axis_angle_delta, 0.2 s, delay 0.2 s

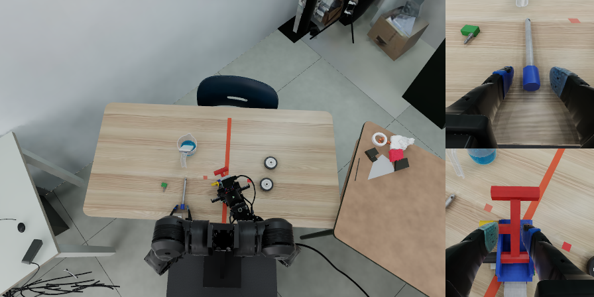R 242 -2 139, 73 30 -61, 39 -92 2, 24. L 151 192 17, 96 -4 -28, -4 -100 -1, 39. Camera -41 -6 1324, 35 1 -94, 2 -100 -1

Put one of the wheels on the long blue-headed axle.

right position: 0.0 0.0 0.0; gripper: 2.4
left position: 0.1 -0.2 -0.1; rotation: -0.76 0.65 -0.08 0.6; gripper: 0.0
